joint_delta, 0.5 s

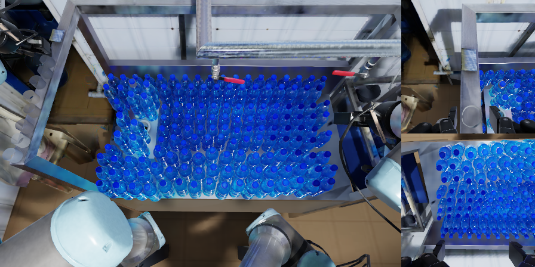R joints 44 -127 110 -95 -71 -41, 370 -379 518, 48 -3 -88, 3 100 -2, 88. L joints -53 -88 -86 -74 75 -146, 576 483 526, 45 0 -89, 0 -100 0, 48. Camera 82 2 1064, 41 1 -91, 1 -100 -1

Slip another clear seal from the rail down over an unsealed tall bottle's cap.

L499500454543503500459
